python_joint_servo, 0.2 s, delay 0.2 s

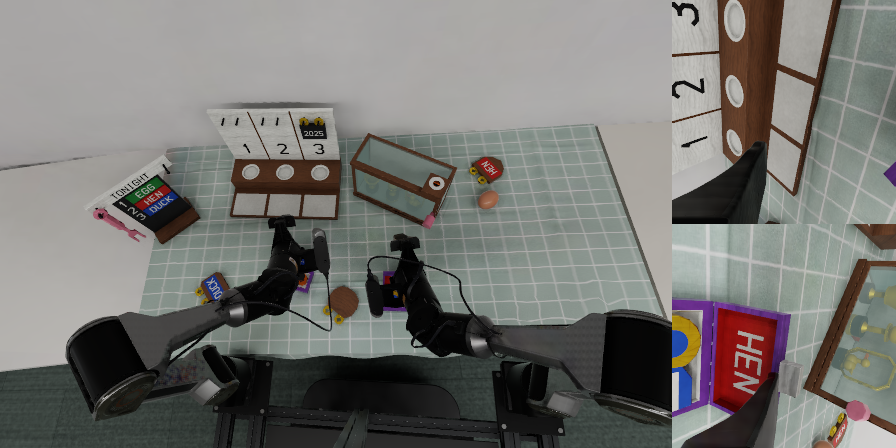R joints 74 89 -35 -79 43 35, 235 -65 113, 74 12 -66, 65 12 75, 100. L joints -45 83 -31 74 38 -23, 285 182 105, 69 11 -71, -71 -8 -70, 100. Camera 0 0 850, 39 10 -91, 2 -100 -9
right.servo_j([1.285, 1.559, -0.615, -1.382, 0.749, 0.603])
right.gripper.move(0.100)
left.servo_j([-0.785, 1.450, -0.537, 1.287, 0.672, -0.406])
left.gripper.move(0.100)

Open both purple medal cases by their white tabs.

right.servo_j([1.364, 1.505, -0.608, -1.307, 0.804, 0.562])
left.servo_j([-0.853, 1.371, -0.536, 1.195, 0.728, -0.335])
